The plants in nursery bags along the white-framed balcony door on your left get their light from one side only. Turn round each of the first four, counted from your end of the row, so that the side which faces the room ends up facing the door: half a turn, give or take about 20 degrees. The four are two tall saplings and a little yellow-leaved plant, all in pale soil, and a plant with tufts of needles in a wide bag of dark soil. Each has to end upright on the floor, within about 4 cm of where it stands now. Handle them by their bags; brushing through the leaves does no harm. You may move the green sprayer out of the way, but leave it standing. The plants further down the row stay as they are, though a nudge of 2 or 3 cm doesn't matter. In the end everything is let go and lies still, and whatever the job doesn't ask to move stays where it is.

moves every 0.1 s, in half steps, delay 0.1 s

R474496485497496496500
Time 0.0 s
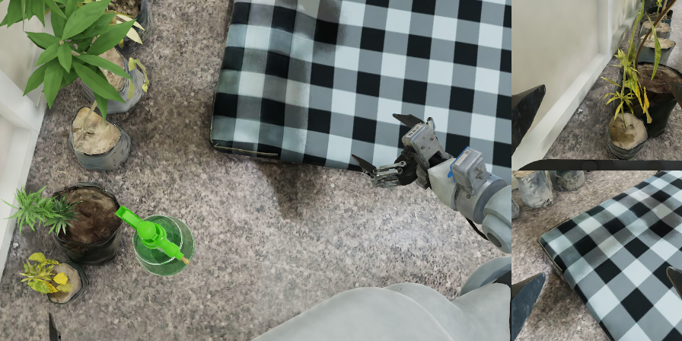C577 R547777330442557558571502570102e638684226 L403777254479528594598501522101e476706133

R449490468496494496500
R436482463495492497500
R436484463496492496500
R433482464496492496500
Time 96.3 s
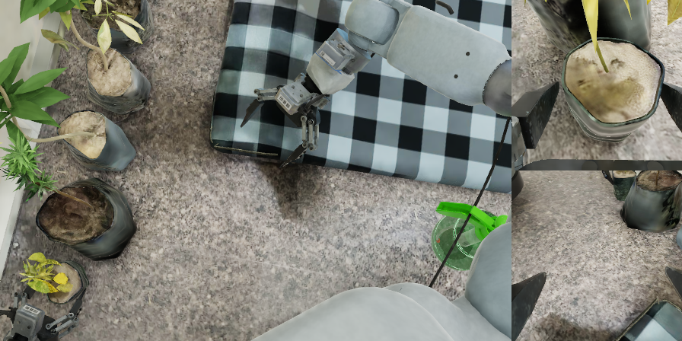C577 R499787324437553443433500574100e598699311 L410821272533550580593500462082e412710165

L499504502502500501460e508508502
L500500500500500500460
L497500501500498500460
L498500499500500500460
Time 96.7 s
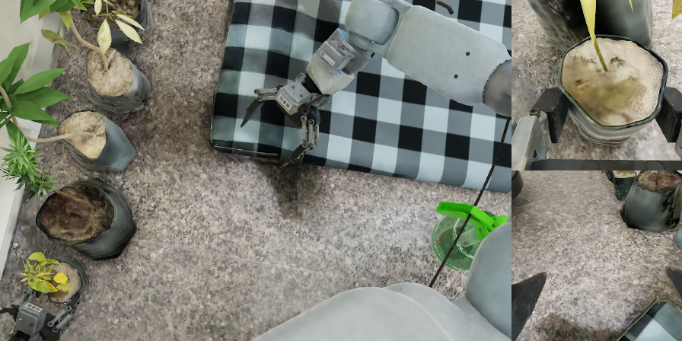C577 R500787324437553443433500574100e598699311 L411822273533550580593500462059e413711166

L498500499500500500460
L498500499500500500460
L498490499
L498480499
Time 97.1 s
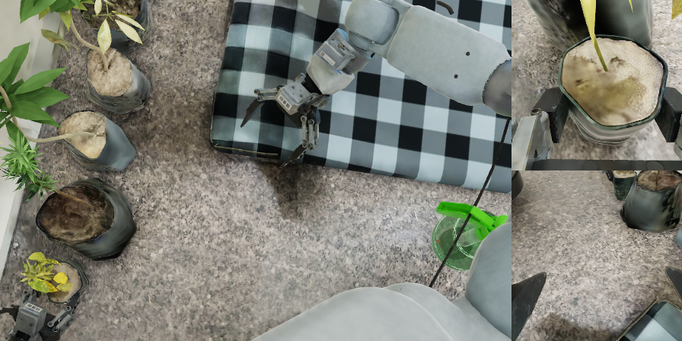C577 R500787324437553443433500574100e598699311 L411822273533550580592500462058e413711166

L498472504
L497466510
L498476508
L497488505e505502494
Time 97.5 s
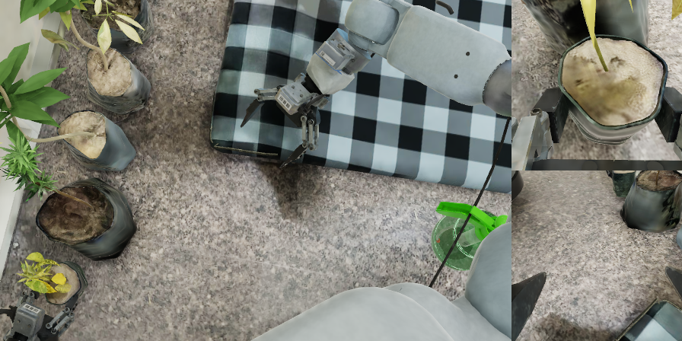C577 R500787324437553443433500574100e598699311 L411818272533551580592499462058e412708163

L497492505e509504496
L496492507
L496492507
L499494506
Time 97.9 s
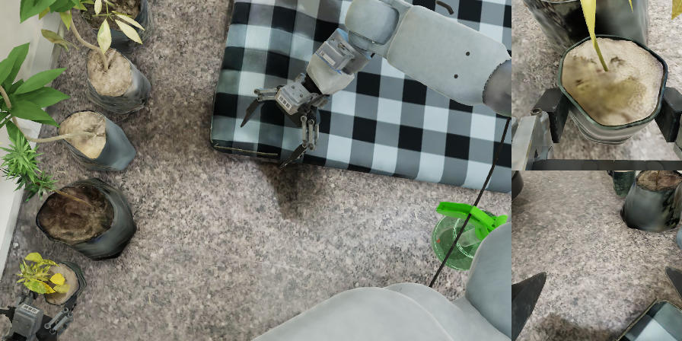C577 R500787324437553443433500574100e598699311 L411818272533551580593499462058e412708163

L499494506
L499494506
L499494506
L499494506
L499494506
L498496504
L498498504
hold
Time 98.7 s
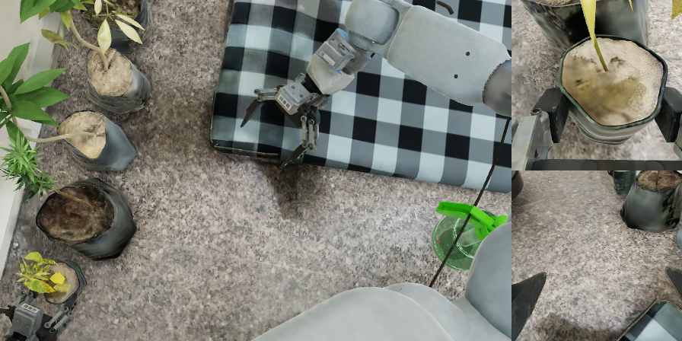C577 R500787324437553443433500574100e598699311 L411817272533550580592500462058e412708163

hold
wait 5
L498498499500484500490
L496500500500468500490
L508500493499466497490
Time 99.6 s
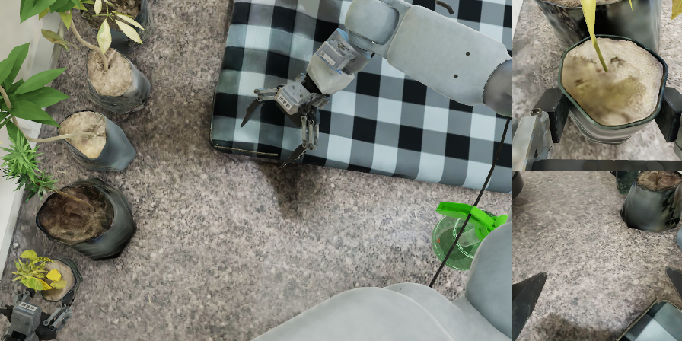C577 R500787324437553443433500574100e598699311 L409817273525550583596501471058e414708161

L509498496501466498490
L507496499501466498490
L507498499501466498490
L505498498500466500490
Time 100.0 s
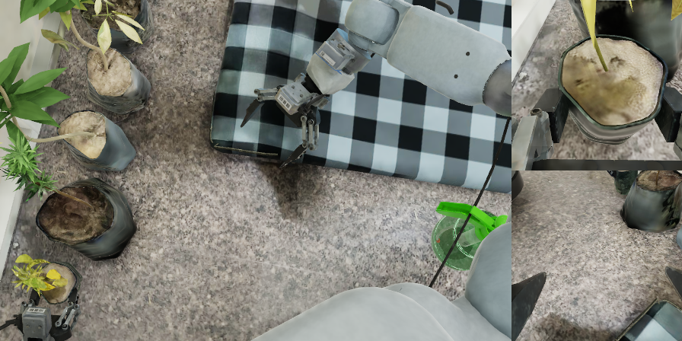C577 R500787324437553443433500574100e598699311 L408817273503550587600500497058e420708153

L504498496500466500490
L505496498501466498490e556518477
L505496498501466498490e561522481
L501496498501466498490
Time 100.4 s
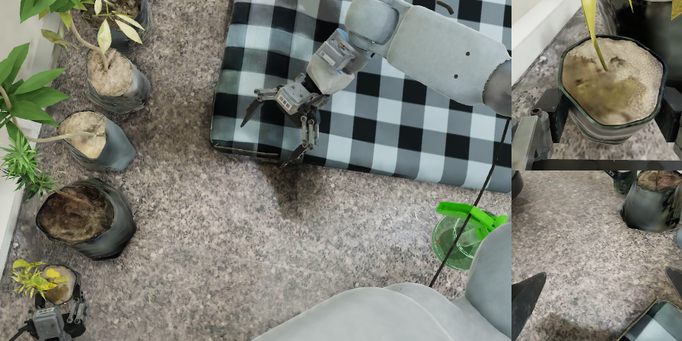C577 R500787324437553443433500574100e598699311 L407817272480550584597500523058e430712149

L499496497500466500490
L501496498500466500490
L504496500503466499490
L503496499502466501490
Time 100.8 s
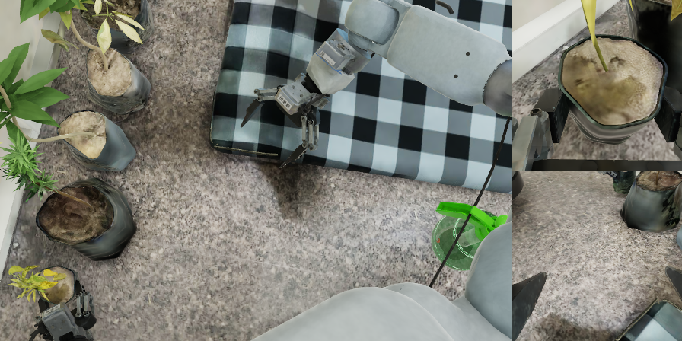C577 R500787324437553443433500574100e598699311 L406817271456550575586500551058e443717149

L501498498500466500490
L501496498500466500490
L497494501502464501490
L499496502502464501490e564530532
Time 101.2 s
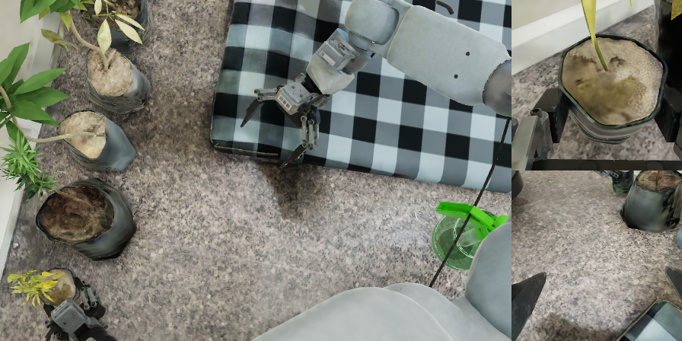C577 R500787324437553443433500574100e598699311 L406817269438550560569500572058e455723153

L500498500500466500490
L497498496500466500490
L496498498500466500490
L496500498500466500490e518526554
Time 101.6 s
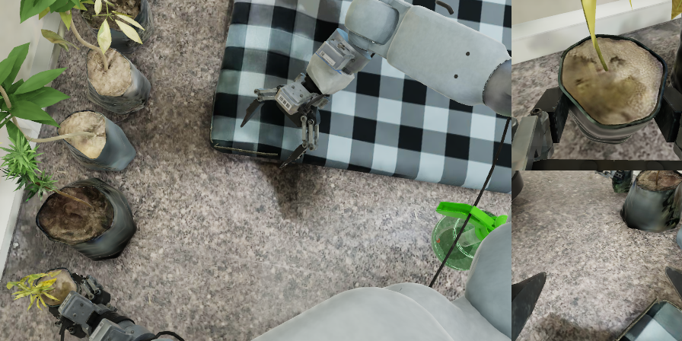C577 R500787324437553443433500574100e598699311 L405817268426550544551499586058e465729160

L498502499499466502490e503526557
L501508503499468502490
L506514505500468500490
L501508503500480500490e488514543
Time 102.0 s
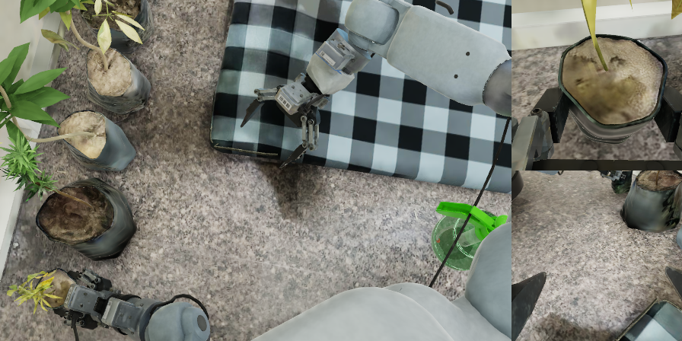C577 R500787324437553443433500574100e598699311 L405819267417551523526500597058e469733171

L496506503e458506517
L497506505
L504512506
L503512504e469502509
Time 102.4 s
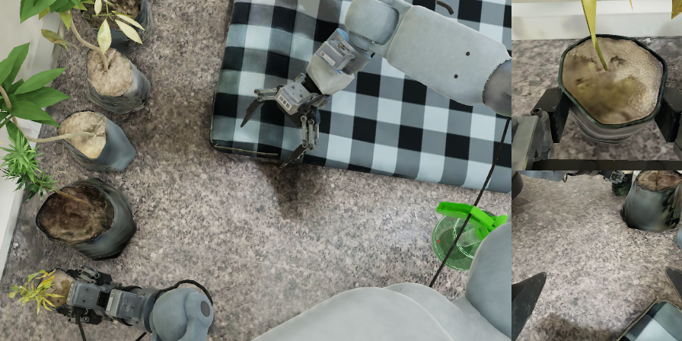C577 R500787324437553443433500574100e598699311 L404821267416551518520499598058e465735177

L504506502e469500504
L500502504
hold
hold
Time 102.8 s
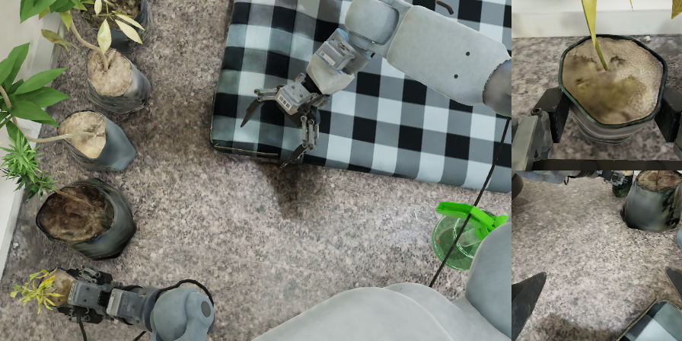C577 R500787324437553443433500574100e598699311 L404822267415550518521499598058e463735178

hold
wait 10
L503500499500500500522
L503500499500500500522
L501500498500500500519
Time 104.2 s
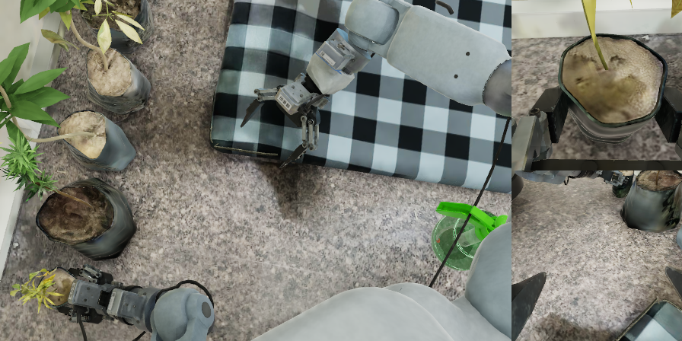C577 R500787324437553443433500574100e598699311 L405822267416550518521500598066e462735177

L497498501502500501506
hold
hold
L497496501
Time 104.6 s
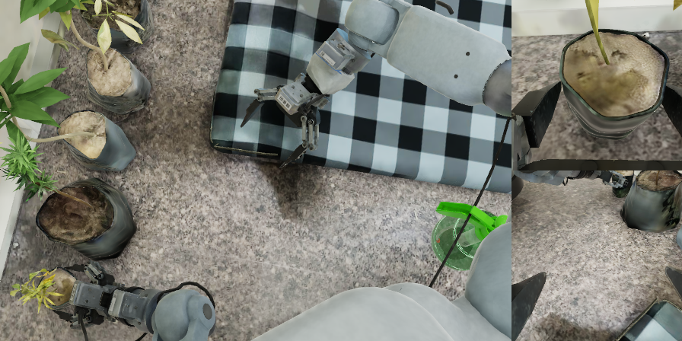C577 R500787324437553443433500574100e598699311 L405822267416550519521500598078e463735177

L497496501
L497496501
L527464496
L555432489
L564430501501514498500
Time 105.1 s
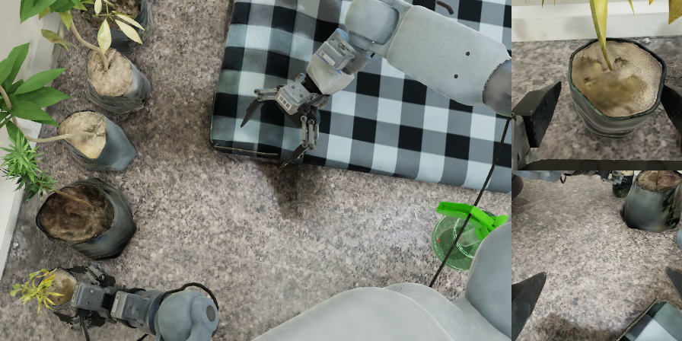C577 R500787324437553443433500574100e598699311 L408818265415549518521500598078e463734174

L553438511501526498500
L529458514502532501500
L516474521503536499500
L502486519500536500500
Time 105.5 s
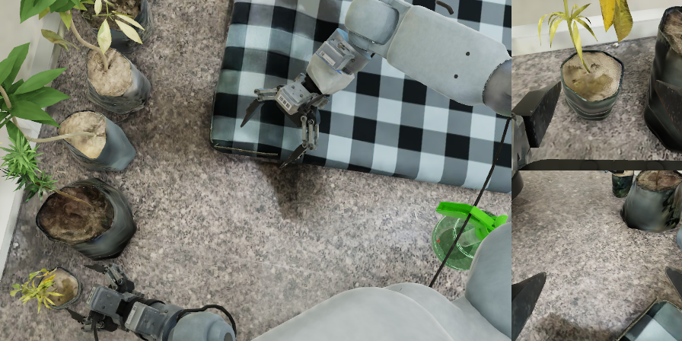C577 R500787324437553443433500574100e598699311 L417807268420550534539500592078e459730163

L498490521500536500500
L497494519500536500500
L495494515500536500500
L493496510500536500500
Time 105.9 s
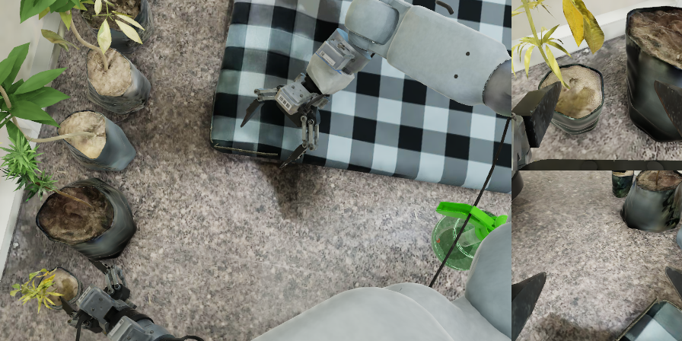C577 R500787324437553443433500574100e598699311 L416806272433550554563500578078e446723156

L492496507500536500500
L490496497500536500500
L490496493500536500500
L487496485500536500500
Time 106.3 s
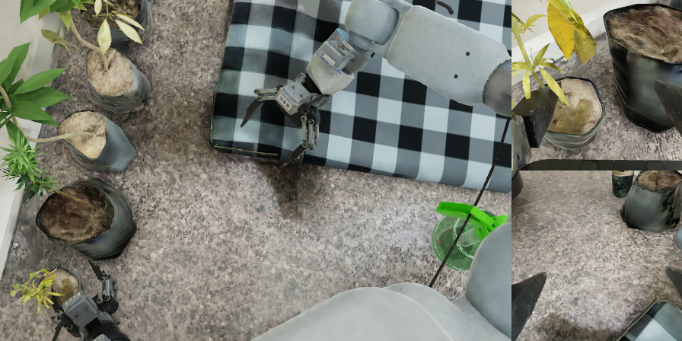C577 R500787324437553443433500574100e598699311 L415806273453550572583499555078e430712150

L487496482500536500500
L484498474499536502500
L482500469499536502500
L481502462499536502500
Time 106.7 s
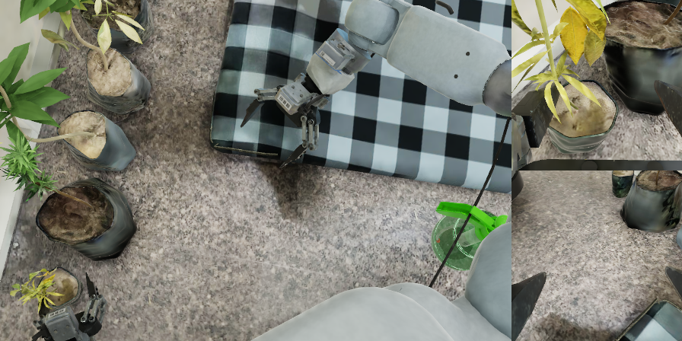C577 R500787324437553443433500574100e598699311 L413804269472549582594499533078e418701148

L478502458499536502500e461448494
L478502458497532501500e470458496
L475500465499524502500
L479500476501520503500
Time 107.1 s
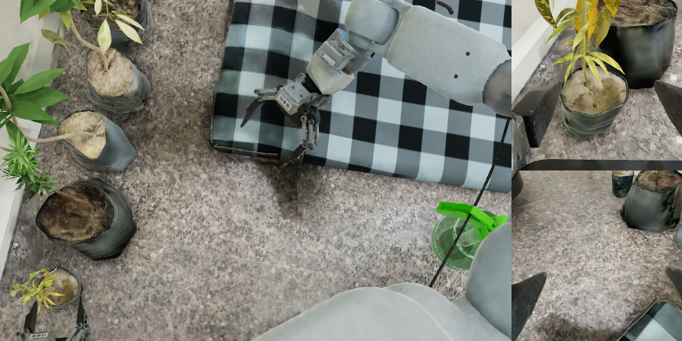C577 R500787324437553443433500574100e598699311 L411804262494550587600499508078e410691147

L487502487499512502500
L487500489499508502500
L494498490500512500500
L491500487500512500500
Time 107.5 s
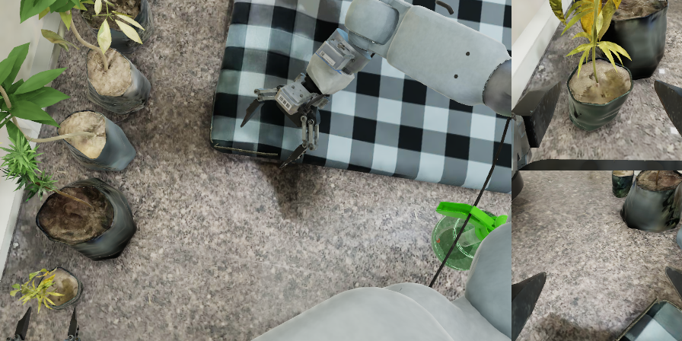C577 R500787324437553443433500574100e598699311 L409804258502550587600499498078e407688148

L487500489499510502500e505500494
L490500488499512502500e509502491
L487498489502510501500
L489500495
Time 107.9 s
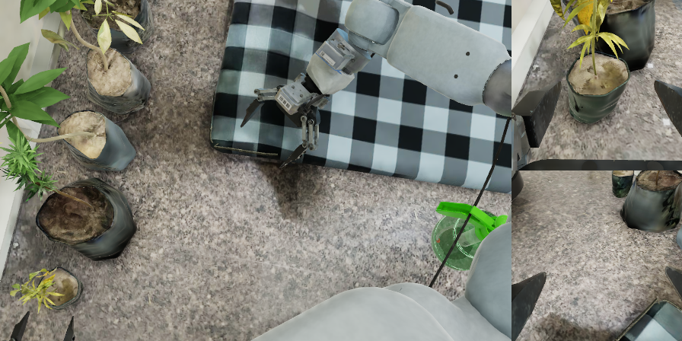C577 R500787324437553443433500574100e598699311 L408804255510550586599499488078e407687148

L491500500
L496496504
L496496504
L496498504
L496498503
L496498503
L498498504
L498498504
L498498504
L498498504
L498498504
L498498504
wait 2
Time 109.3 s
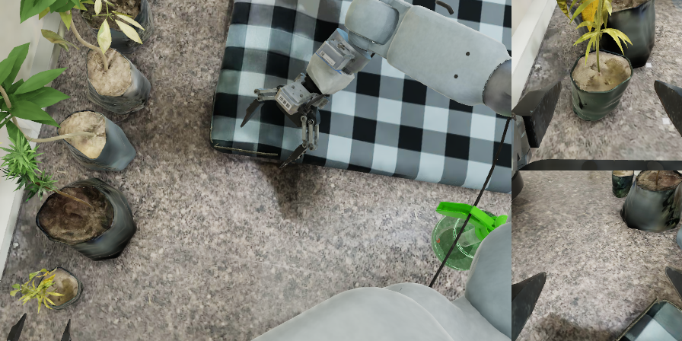C577 R500787324437553443433500574100e598699311 L407804255511550586599500487079e407688148

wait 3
L499522520
L499546538
L498540530
L495534524
L498538526e529548514
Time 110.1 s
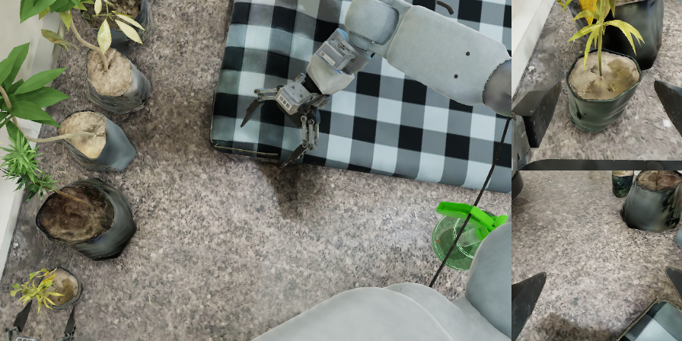C577 R500787324437553443433500574100e598699311 L407811261511549586599500487079e411697151

L504540529e532550516
L497536528
L494532526
L501528521
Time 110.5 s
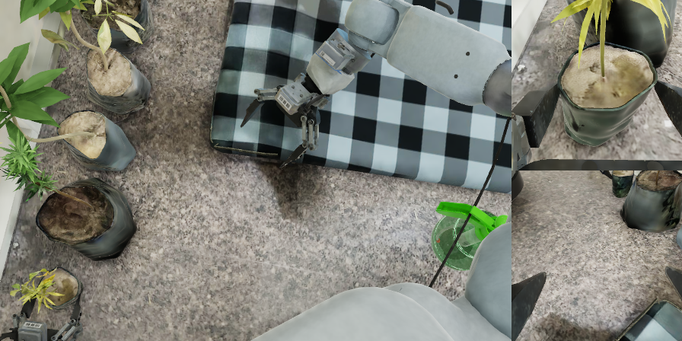C577 R500787324437553443433500574100e598699311 L408818267511549586599500487079e416705154

L502526514
L502516505498500499460
L500506500498500499460
L500502496500500500460
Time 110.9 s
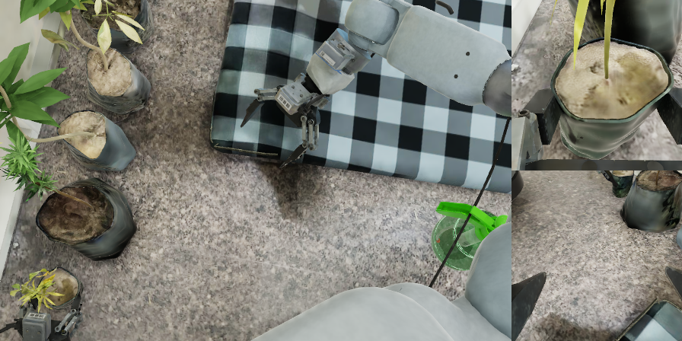C577 R500787324437553443433500574100e598699311 L408821271511549586599500488064e418710158

L500504496500500500460e508504497
L500504496500500500460
L500502496498500499460
L500504496497500501460
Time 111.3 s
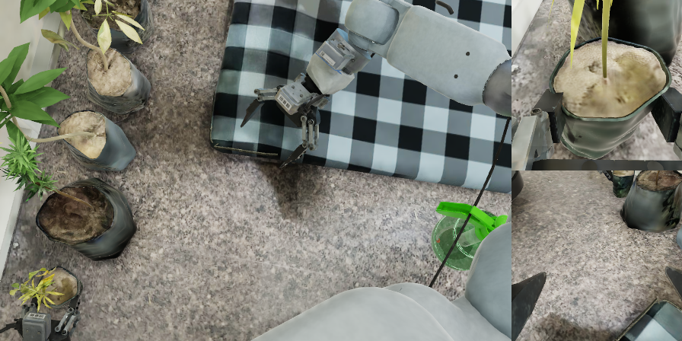C577 R500787324437553443433500574100e598699311 L408821271511549586599500488058e418710157

L500494496
L500484496
L500474496
L498468504
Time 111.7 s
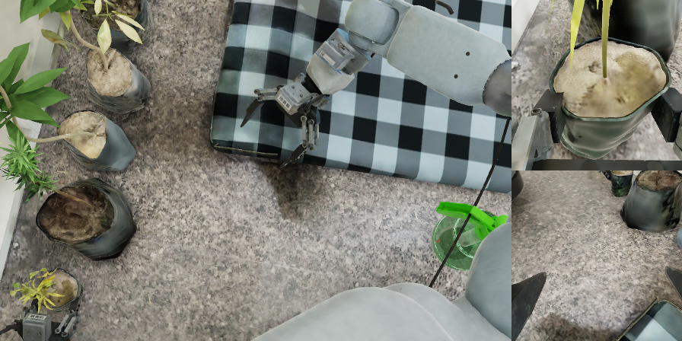C577 R500787324437553443433500574100e598699311 L408820269511551585599500488058e417708156

L500478504
L500488504
L499494502
L497496501
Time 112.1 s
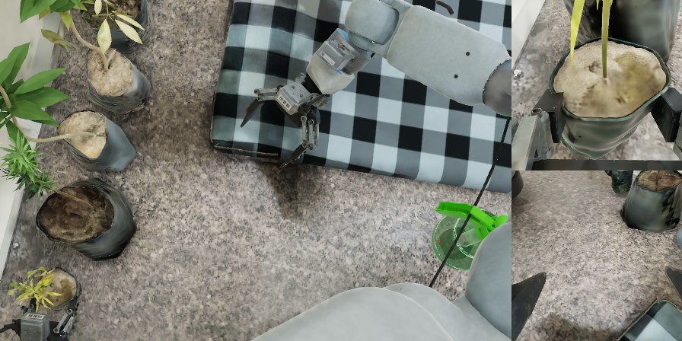C577 R500787324437553443433500574100e598699311 L409817270511551586599500488058e416706154

L496496503
L496496503
L496496503
L496496503
L496496503
L497496501
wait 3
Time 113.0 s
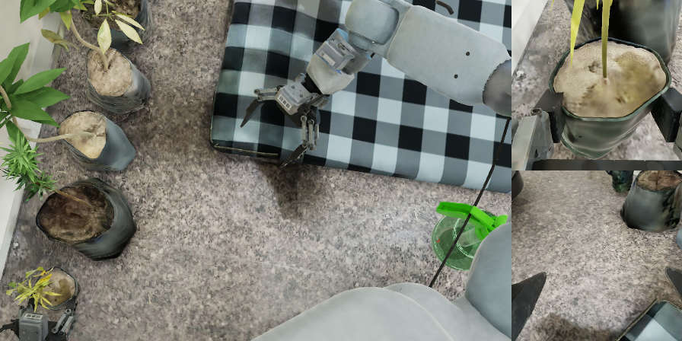C577 R500787324437553443433500574100e598699311 L408817270511550586599500488058e417706154

hold
L499500502500484500490
L496500503500470500490
L510500503502466496490
L508500502502464496490
L505500503501464498490
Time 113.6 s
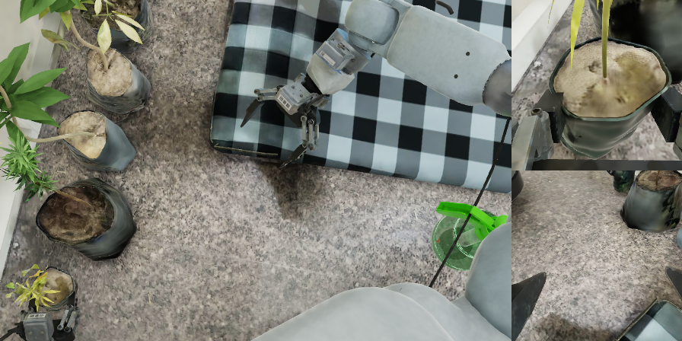C577 R500787324437553443433500574100e598699311 L406817270492550586600500509058e422708151

L504498504500464500490
L506498505501466498490
L506496505501466498490
L503498504500464500490e568534498
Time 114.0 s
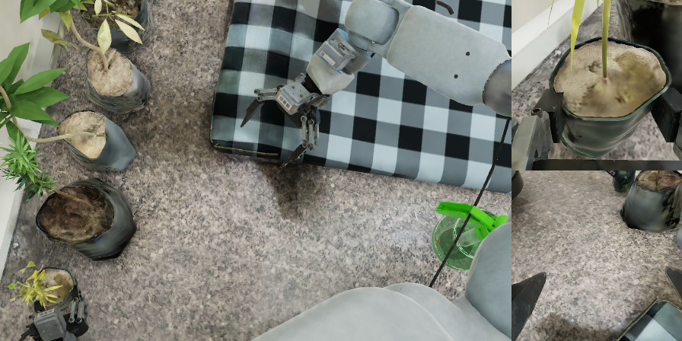C577 R500787324437553443433500574100e598699311 L405817270469550581593500536058e432712149

L504498504503464499490e572536504
L503498504501464498490
L501500503500464500490
L503496508502464501490
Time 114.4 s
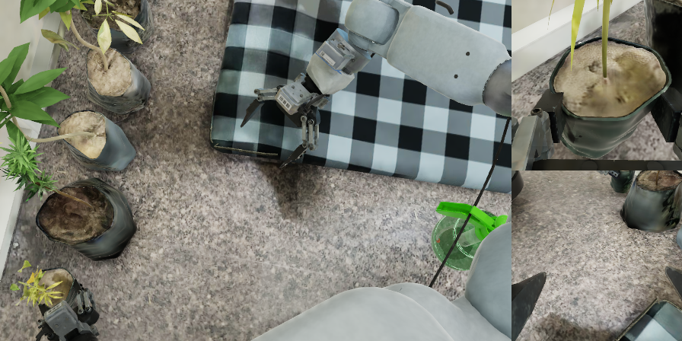C577 R500787324437553443433500574100e598699311 L405817270446550567578500563058e446720151

L504496509501464498490
L502498505500464500490
L501496507502466501490
L502502505502466501490
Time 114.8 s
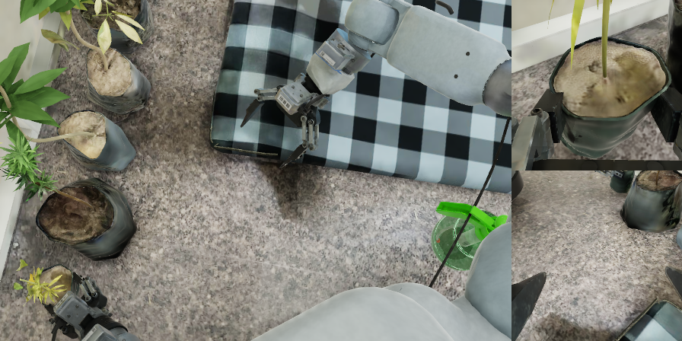C577 R500787324437553443433500574100e598699311 L405817270431550553561500579058e458726157

L500504504500464500490
L502510505500464500490
L500512504500466500490e509528567
L501512503500480500490e479516543
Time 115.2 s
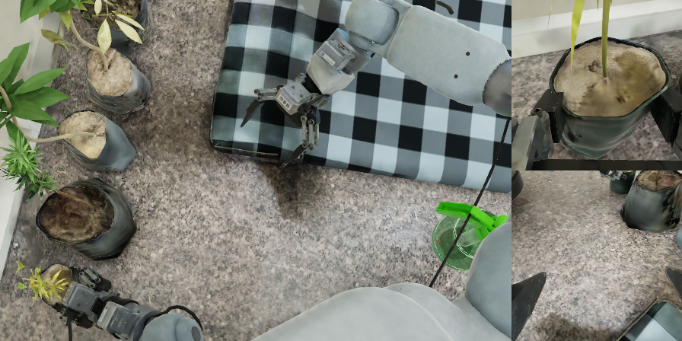C577 R500787324437553443433500574100e598699311 L405818269420550532537499593058e467732167

L504508513
L504512506
L504516502e470502510
L504514504e463502511
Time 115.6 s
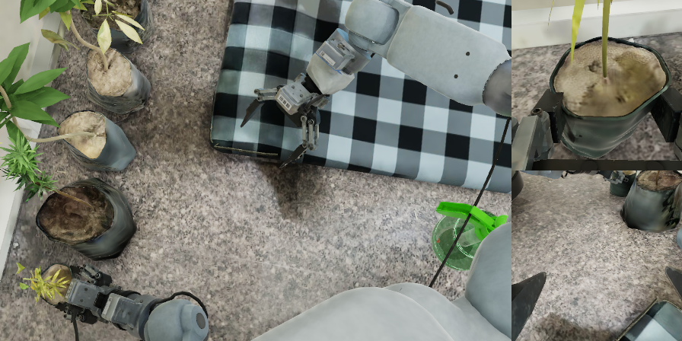C577 R500787324437553443433500574100e598699311 L404821269418550527531499595058e464734173

L503506508
L506504505
L506504501
L506506501
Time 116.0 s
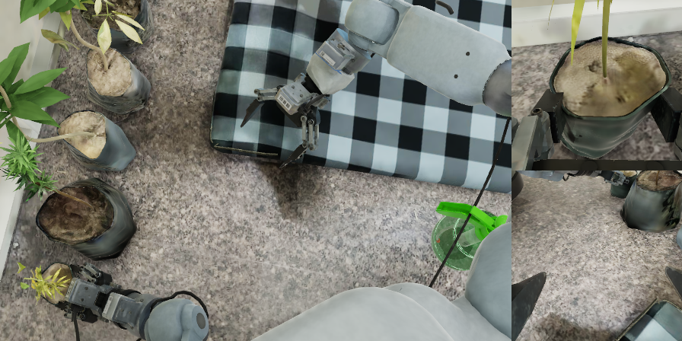C577 R500787324437553443433500574100e598699311 L404821270418549528531499595058e461734174

L506506501
L506504501
L507504499
L507506499
L506504501
L506504501
L507506499
L507506499
L507504499
L507504499
L506506501
L506506501
L507504499
L507504499
L507506499
L507504499
L507504499
L507506499
L507506499
L507504499
L507504499
L507506499498502499522
L507506499498502499522
L507504499498502499519
L507504499498502499506
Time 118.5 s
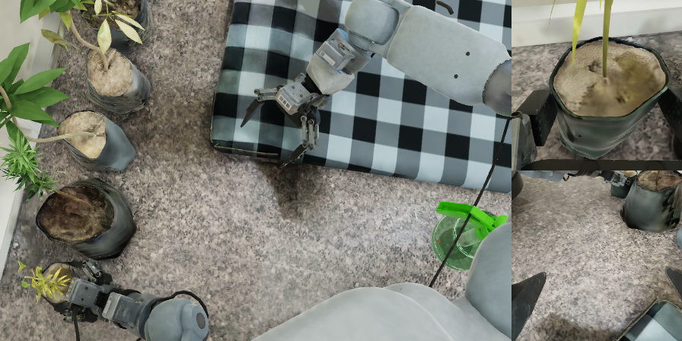C577 R500787324437553443433500574100e598699311 L404821270418549528531499595076e460734174

L507504499
L507506499
L507506499
L505504498
